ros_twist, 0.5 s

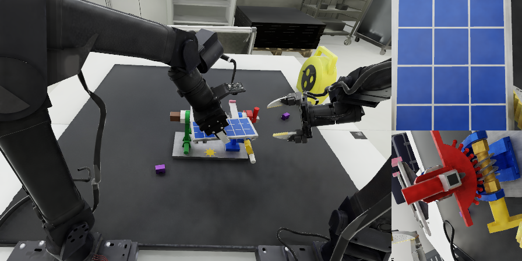R 327 -195 155, 29 85 -45, -31 -36 -88, 88. L 250 -34 182, 2 -54 -84, -99 -12 5, 80. Camera -155 38 522, 76 -1 -65, 2 -100 4

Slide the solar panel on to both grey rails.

right_twist: {linear: {x: 0.002, y: -0.001, z: 0.002}, angular: {x: 0.00, y: -0.02, z: 0.00}}
right_gripper: {position: 0.088}
left_twist: {linear: {x: -0.003, y: 0.013, z: -0.033}, angular: {x: 0.06, y: -0.04, z: -0.09}}
left_gripper: {position: 0.039}
